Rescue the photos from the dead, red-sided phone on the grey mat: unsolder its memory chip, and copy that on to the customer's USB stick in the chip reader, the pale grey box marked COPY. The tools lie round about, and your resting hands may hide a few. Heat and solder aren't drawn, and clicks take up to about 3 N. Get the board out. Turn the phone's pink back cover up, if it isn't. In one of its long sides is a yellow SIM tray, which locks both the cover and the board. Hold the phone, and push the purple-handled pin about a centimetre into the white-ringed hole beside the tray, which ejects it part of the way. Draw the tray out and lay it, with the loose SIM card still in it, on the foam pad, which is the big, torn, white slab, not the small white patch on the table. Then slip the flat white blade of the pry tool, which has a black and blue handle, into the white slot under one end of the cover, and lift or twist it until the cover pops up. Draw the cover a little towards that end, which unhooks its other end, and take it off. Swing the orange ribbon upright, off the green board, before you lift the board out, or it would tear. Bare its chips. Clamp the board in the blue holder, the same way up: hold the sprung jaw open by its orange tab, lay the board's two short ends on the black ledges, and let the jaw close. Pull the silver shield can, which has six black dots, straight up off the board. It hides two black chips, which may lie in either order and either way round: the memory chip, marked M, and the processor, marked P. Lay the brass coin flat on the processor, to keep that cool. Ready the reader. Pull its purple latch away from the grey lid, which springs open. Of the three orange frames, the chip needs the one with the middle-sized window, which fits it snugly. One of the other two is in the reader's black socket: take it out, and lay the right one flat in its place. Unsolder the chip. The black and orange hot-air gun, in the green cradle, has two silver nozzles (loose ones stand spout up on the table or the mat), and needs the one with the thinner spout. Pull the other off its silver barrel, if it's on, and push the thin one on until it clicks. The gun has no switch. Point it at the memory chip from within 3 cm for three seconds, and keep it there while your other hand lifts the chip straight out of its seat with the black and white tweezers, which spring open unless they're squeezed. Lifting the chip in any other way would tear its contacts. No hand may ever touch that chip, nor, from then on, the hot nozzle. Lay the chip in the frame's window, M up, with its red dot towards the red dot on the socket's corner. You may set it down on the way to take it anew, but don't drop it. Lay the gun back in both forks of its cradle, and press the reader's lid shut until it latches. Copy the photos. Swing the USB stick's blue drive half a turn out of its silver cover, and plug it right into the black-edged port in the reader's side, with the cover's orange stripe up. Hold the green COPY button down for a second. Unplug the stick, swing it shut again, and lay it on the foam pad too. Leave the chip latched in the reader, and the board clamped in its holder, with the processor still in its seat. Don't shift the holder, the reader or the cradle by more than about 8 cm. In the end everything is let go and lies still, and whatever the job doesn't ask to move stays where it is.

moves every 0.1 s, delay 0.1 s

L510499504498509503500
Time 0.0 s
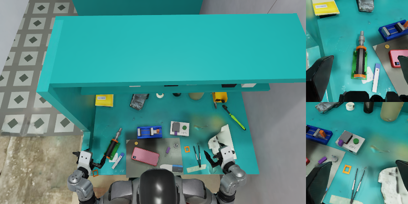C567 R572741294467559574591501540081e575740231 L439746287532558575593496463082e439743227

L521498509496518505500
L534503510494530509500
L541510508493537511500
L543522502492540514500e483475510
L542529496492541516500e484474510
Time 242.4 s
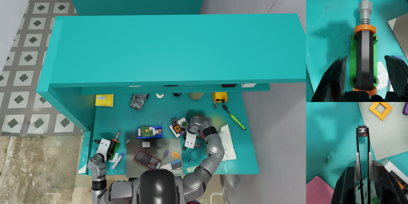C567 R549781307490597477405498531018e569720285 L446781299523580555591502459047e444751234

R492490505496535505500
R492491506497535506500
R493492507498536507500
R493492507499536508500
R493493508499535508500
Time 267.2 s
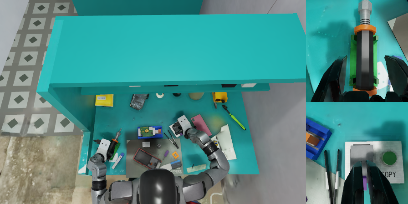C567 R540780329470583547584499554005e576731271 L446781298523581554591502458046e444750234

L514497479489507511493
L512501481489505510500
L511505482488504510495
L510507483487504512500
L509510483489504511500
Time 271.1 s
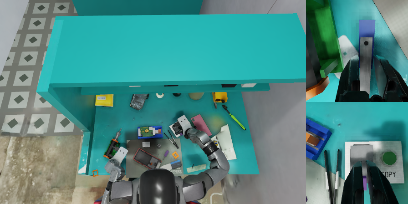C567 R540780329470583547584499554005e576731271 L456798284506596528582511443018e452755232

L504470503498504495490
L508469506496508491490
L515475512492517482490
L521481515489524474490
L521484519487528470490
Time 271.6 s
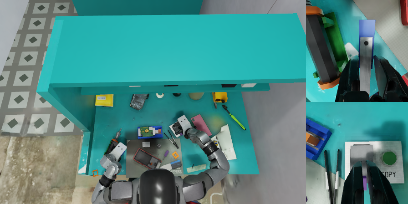C567 R540780329470583547584499554005e576731270 L459786287522595521573498432018e442750241

L519483520487529469490
R492494499499501509505 L519483520487527469490
R484489498498502519505 L521483519486525468490
R474481497497504531512 L519485516486517471490
R470476497496505538510 L516486514486510474490
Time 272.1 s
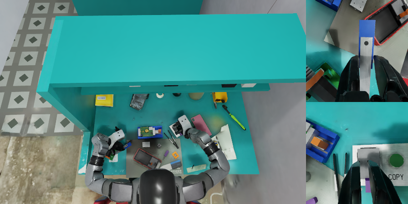C567 R536778328460580546584512553011e576732270 L466778298562577488531462413018e436741259

R471476498496504536510 L514488514486499479490
R475478500497503532506 L511488516486491483490
R478481500497503527506 L522480527483480483490
R480483499497503525500 L534471540481474480490
R477481498496504530506 L541464547480470477490
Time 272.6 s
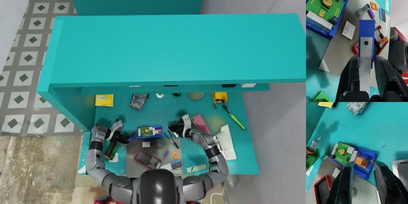C567 R525769327430557544571553546026e575736266 L473772307583553481522438425018e439734273

R474478497496504535500e486522491 L540463549481469476490
R477479498496504532505e485522492 L533466544484470472490
R483481499497503526500 L526469540486470469490
R485485499497502522500 L517473534489470466490
R483486498497502522500 L513475531491471464490
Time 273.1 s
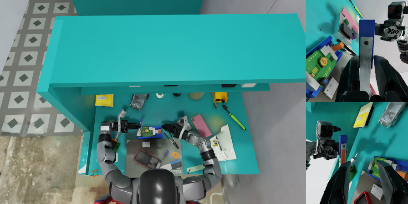C567 R514761326414526545544581538033e570743263 L488761325598516512520413454018e450737281

R479488501497502520500 L510477528493472464490
R476490504497502517500 L507476528494472464490
R477495507498501511500 L504477525496475468490
R479500507499500505500e481509508 L501477523498478471490
R487503504e486506505 L499480519499483479490e510510493
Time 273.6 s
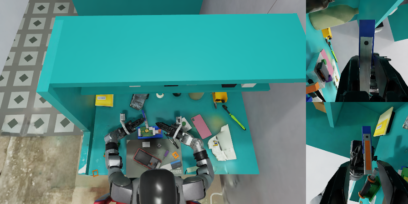C567 R505755328412505547524591533033e564748264 L493758334583475550490406468018e456747275

R494504500 L498484514499487484490e508507494
R498503499 L499486509501493490490
R496502497 L501489505502497494490
R496502497 L500491504502499497490
R496501497 L500491503502499497490
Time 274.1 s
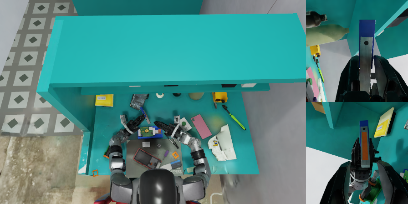C567 R504756329412506548524591533033e561749265 L492755338570464562480407468018e459751273

R496501497 L500491503502500497490
R496501497 L500490503502500497490
R495501497 L501491502502500498490
R495501497 L501491502
R496501497 L501490503502500498490
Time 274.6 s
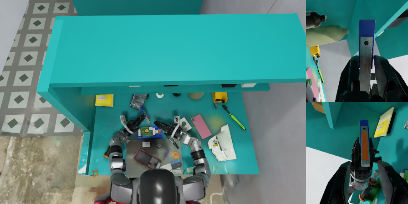C567 R504756329412506548524591533033e561749265 L492755338570464562480407468018e459751273

R496501497 L501491503502500497490
R496501497 L500491503502500497490
R496501497 L500491502502500497490
R496501497 L501491502
R496501497 L501490503502500498490
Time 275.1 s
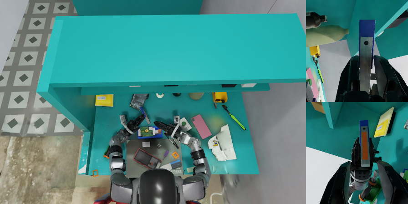C567 R504756329412506548524591533033e561749265 L492755338569463562480407468018e459751273

R497501498 L501491502
R498501498 L501491502502500498490
L501491502502500498490
L501492502502500498490
L501491502502500497490
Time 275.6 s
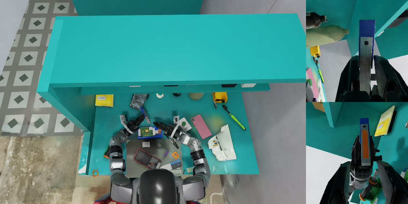C567 R503756328412506547524591533033e561750265 L492755338570464562480407468018e459751272

L501492502502500497490
L501492502502500497490
L501492502
L501491502
L502491502
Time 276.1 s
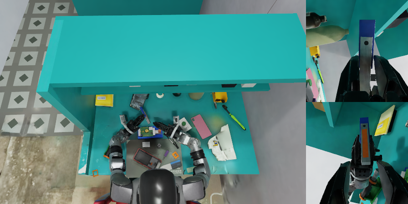C567 R503756328412506547524591533033e561750265 L492755338569463562480408468018e459751272

L502491502
L501491502
L501492502
L501492502
L501492502
L501492503
L501492502
L501493502
L501493502
L501494502
L501494501
L501494501
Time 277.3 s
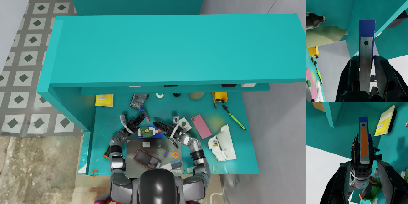C567 R503756328412506547523591533033e561750265 L492755338569462562479408467018e459751273

L502493501
L501494501
L501494501
L501495501
L501495501
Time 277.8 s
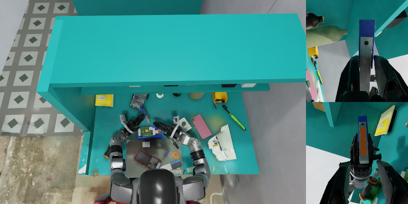C567 R503756328412506547523591533033e561750265 L492754339569462562479408467018e459751273

R495501503500500498500 L501496501
R489501505501501496500 L501496501
R486502508501501496500 L501496501
R487502508 L501495501
R489502509 L501495501
R490503508 L501495501
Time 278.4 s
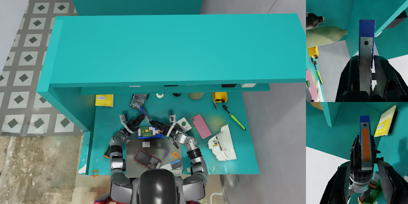C567 R498756330412507547526590534033e558750267 L492754339569462562479408467018e459751273

R494502506 L501495501
R498502503 L501495501
R500502502500500499474 L501495501
R500501501500500499474 L501495501
R500500501500500499486 L501495501
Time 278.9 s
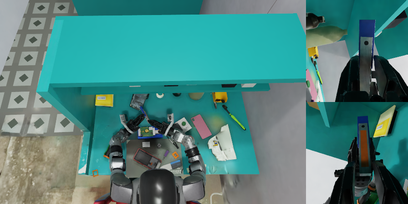C567 R496757331412508547527590534017e556750268 L492754339569462562479408467018e459751273

R499499501500500500494 L501495501
R500499501500500500494 L501496501
R500499501500500500494 L501496501
L501496501
L501496501
L501496501
L501496501
L501497500
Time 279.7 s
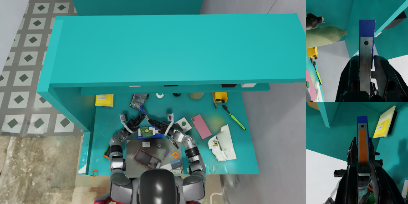C567 R496757331412508548527590534014e556750268 L492754339568462562479408467018e459751273

L501498500
L501498500
L501498500
L501498500
L501498500
L501498500
L501498500
L501498500
L501498500
L501498500
L501498500
L501498500
L501498500
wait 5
L500499500500500500517
L500499500500500500517
L500500500500500500512
L498504500
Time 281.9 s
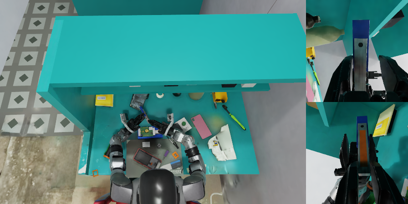C567 R496757331412509547527590533014e556750268 L493752339569460561477409465032e459751273

L491509494
L483513488
R509504494505498494490 L482516482501501505500
R518509486509494488490 L484516481504503509500
R527516474515489480490 L496513484507506514500
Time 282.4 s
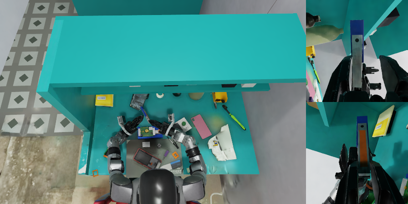C567 R498758330412510547530588536014e558749267 L488754335569459559478410463033e457751271

R531520467518485476490 L503511488509507517500
R529521468519485476490 L508509491510507518493
R524520472518485478490 L509507492511507518493
R517515479515488483490 L509507493511507518493
R515513484512491486490 L509507493512507519500
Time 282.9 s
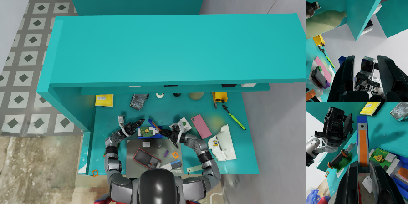C567 R511767318410529534544564563014e571744261 L492755330584467544492413451027e454750271

R517516483514490484490 L509508493512507519495
R523520479517487480490 L508508493512508518500
R528522476521486476490 L511510491515510522494
R530520476523486475490 L514512489517512525495
R528514480522489478490 L513512490517511524495
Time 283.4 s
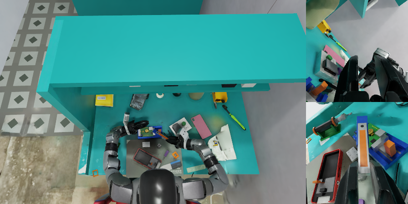C567 R521776309415545527544534583014e577740255 L498755326596485525505425434019e453747274

R526508485521491481490 L511512492515509522500
R520503491516494486490e504495482 L510513493515508521500
R517501496514497489490e502497486 L510513493516509522500
R511499500509499494490 L513514492519511525495
R508499501505499496490 L515516491522513529495
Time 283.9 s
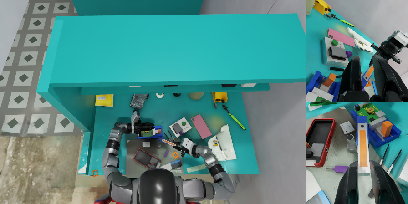C567 R530779303422555530538504592014e580736247 L506758321599513505512446417014e452744276

R505499503 L515517490522513529500
R505500502 L514517491522513529500
R506501502 L510516494518510524500
R506501502 L506514498515507520500e507496506
R506501502 L505514499514506518500
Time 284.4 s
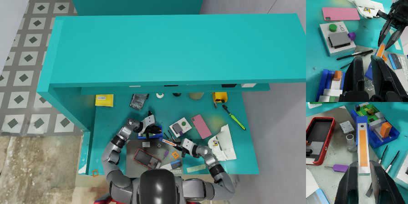C567 R530779303422555530537501593014e580736247 L515763315586550492505476403011e454740281

R506501502 L507513499516506519500
R505501502 L507515499517507520500
R505501502 L508518499517507520500
R504501501 L503520502512504514500
R504500501 L499521505507500508500
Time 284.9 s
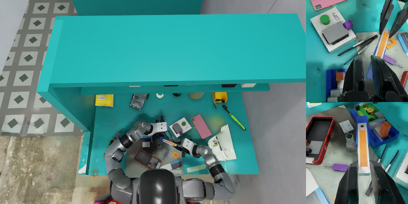C567 R530779303422555531537501593014e580736247 L520769312568573492492497400011e458737285

R504500501 L496514508503497503500
R504500501 L496508508502496501500
R504501501 L496504508502496500500
R504501501 L496503508501497500500
R504501501 L496502507501497500500
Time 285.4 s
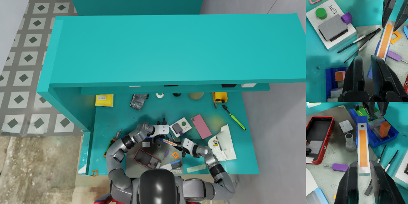C567 R531779303422555531537501593014e580736247 L521773311564576494491500400011e459738285

R503500501 L496502507501497500500
R503500501 L497501507502497500500
R503500500 L497501507502497500500
R502501500 L497501507501497500500
R502501500 L496501507501497500500
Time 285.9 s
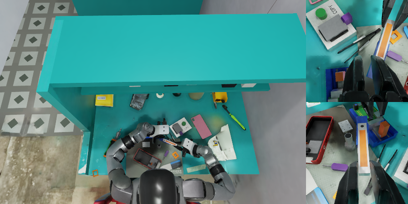C567 R531779303423555531538501593014e580736247 L521773311564576494491500400011e459738285

L496502508501497500500
L496501508501496500500
L496502508501496500500
L496501508502496500500
L497501507502497500500
L497501507501497500500
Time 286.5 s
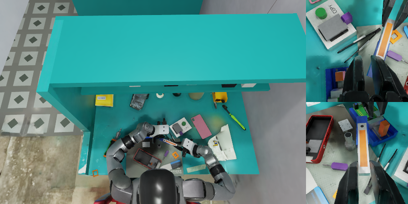C567 R531779303423556531538500593014e580736247 L521773311564576494491500400011e459738285

L496502508501497500500
L496502508501496500500
L496501507502497500500
L496501507501497500500
L496501507501497500500
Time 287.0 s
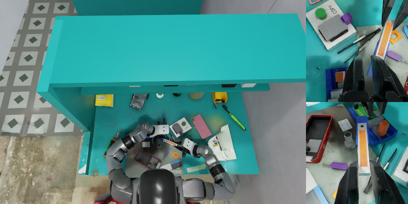C567 R531779303423556531538500593013e580736247 L521773311564576494491500400011e459738285

L496502508501496500500
L496501508501496500500
L496501508501496500500
L496502508501496500500
L496501508501497500500
L496501508501497500500
L496501507501497500500
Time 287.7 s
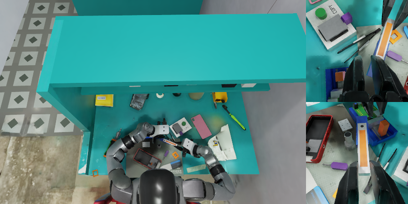C567 R531779303423556531538500593013e580736247 L521773311564576494491499400011e459738285

L497501507502496500500
L497501508502496500500
L496501508501497500500
L496501508501497500500
L496501508501497500500
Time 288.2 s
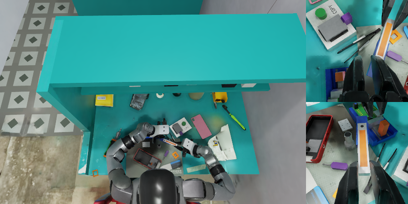C567 R531779303423556531538500593013e580736247 L521773311564576494491500400011e459738285

L496501507502497500500
L496501507502496500500
L496501508502496500500
L495502508501496500500
L495502508501496500500
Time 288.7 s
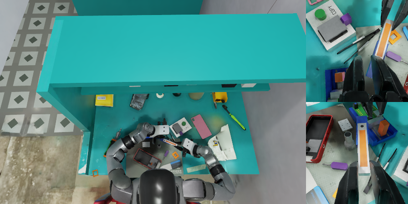C567 R531779303423556531538500593013e580736247 L521773311565576494490500400011e459738285

L495502508501496500500
L495502508501496500500
L495502508501496500500
L495502508501496500500
L496501508501497500500
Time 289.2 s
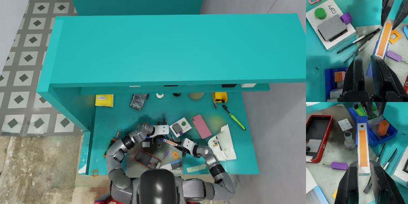C567 R531779303423556531538500593013e580736247 L520774311565576494491500400011e459738285

L498500505
L499500503
hold
hold
hold
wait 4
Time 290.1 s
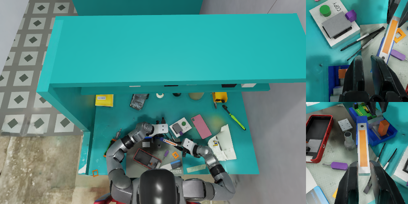C567 R531779303423556531538500593013e580736247 L520774313565576496494500400011e459739284

L500506500
L500513500501500501500
L500518499
L499521498502500501500
L496515494
L492508490
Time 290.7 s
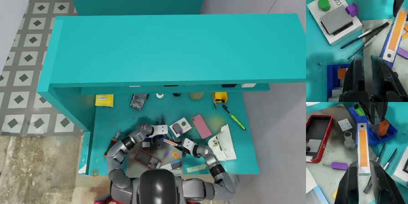C567 R531779303423556531538500593013e580736247 L519779314564576498494502400011e459740283

L489504486
R500498502 L487504485
R500498502 L490503483
L494501482
L499501481
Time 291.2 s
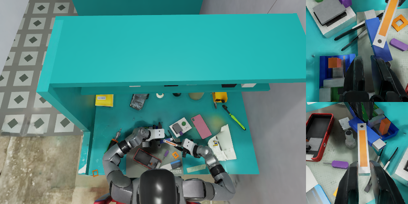C567 R532780303423557530537500593013e580736247 L515780309564577500495504400010e454742280

L502502480
L506501481
L509502482
L513502485
L515502486
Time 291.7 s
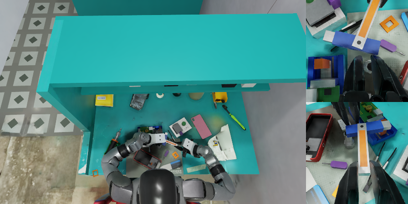C567 R532779303424556531538500593013e580736247 L516780304563577500495504400010e453744277

L514503491
R498500498 L514501494
R497499498 L514500498
R498500498 L510501502
R497500497 L506501502
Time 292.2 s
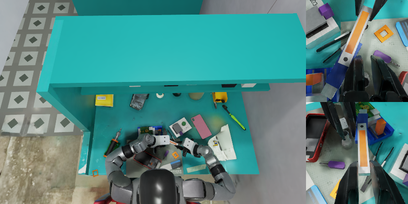C567 R532779304424557533539499592013e580736247 L522781301564577498494502400010e457745278

R497501496 L503501501
R497501496 L500500496
R497501496 L498500492
R497501496 L498491491
R498502497 L498484493
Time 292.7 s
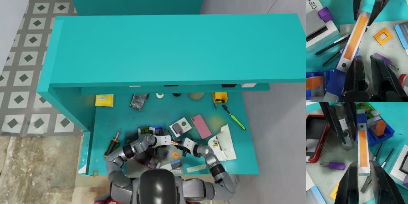C567 R532779304424556532538499592013e580736247 L523780301564577498494503400009e458745279

R499502498 L499482495
R499502498 L500484496
R500502498 L499491497
R500502498 L499497497
R500502498 L499500497
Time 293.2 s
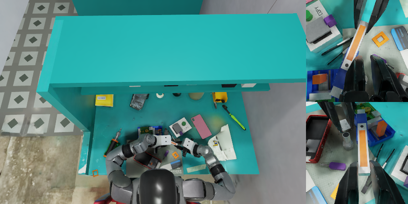C567 R532779304423556532538499592013e580736247 L522774300564577500494504400009e458744280

R500502498 L499500497
R500502498 L499501497
R500502498 L500501498
R500502498 L500501498
R500502498 L500501498
R500502498 L500501497
R500501498 L500501497
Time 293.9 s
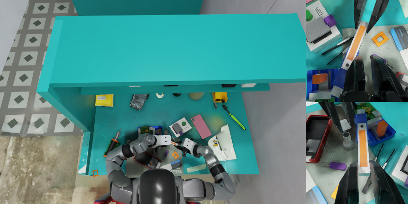C567 R532779304423556532538499593013e580736247 L522774300564577500495504400009e458744280

R500501499 L500501497
L500501497
L500501497
L500501498
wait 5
R516502498502509504490
R531503497504517508490
R542500499507523511490
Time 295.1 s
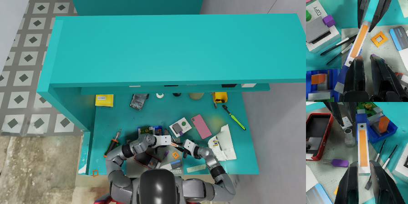C567 R534781301424555535542502591013e580736244 L522774300564577499494504400009e458744280

R544495502509524511490
R540495501507521508490
R534495501506518506490
R543505500502520502490
R555515497497523499490
